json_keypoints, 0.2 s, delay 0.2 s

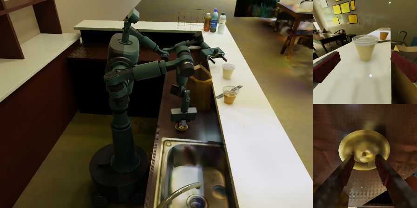R 460 -198 203, 0 23 -97, -100 -3 0, 34. L 765 139 488, 28 -95 -15, -96 -28 -1, 86. Base. Camera 231 -1275 1112, 5 82 -56, 100 -6 0
{"right": {"points": [460.5, -225.6, 319.7, 487.0, -197.0, 203.0, 432.9, -198.8, 202.8]}, "left": {"points": [731.8, 253.0, 506.0, 714.5, 124.3, 487.6, 816.2, 154.0, 488.5]}, "base": [0.0, 0.0, 0.000]}

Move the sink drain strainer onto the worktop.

{"right": {"points": [461.3, -226.6, 329.0, 488.1, -197.8, 212.4, 433.9, -199.5, 212.1]}, "left": {"points": [731.7, 253.0, 506.0, 714.6, 124.2, 487.5, 816.0, 154.1, 488.6]}}
